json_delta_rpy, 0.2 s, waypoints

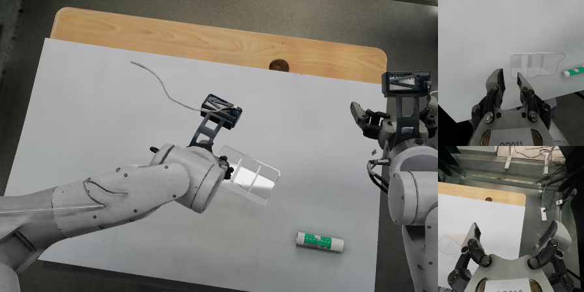R 557 -250 247, 81 11 -58, 15 -99 2, 126. L 441 47 133, 39 -12 -91, -31 -95 0, 26. Camera 175 -1 1158, 27 4 -96, 14 -99 0

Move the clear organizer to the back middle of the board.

{"left": {"position": {"x": 1.9, "y": -0.3, "z": 0.5}, "rotation": {"roll": 0.0, "pitch": -0.2, "yaw": 0.0}, "grip": 0.20}}
